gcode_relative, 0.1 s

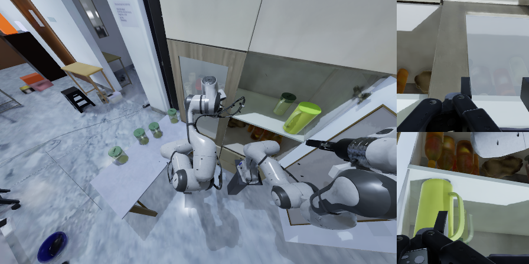R -164 -380 661, 62 -16 -76, 26 97 0, 89. L 211 47 507, 35 -15 -92, 44 90 2, 52. Camera -454 136 1104, 63 2 -78, 2 -100 -1

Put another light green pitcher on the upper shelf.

T2 G91 G1 X-9.1 Y37.6 Z-1.8 A0.1 B0.6 C2.0 S51.8
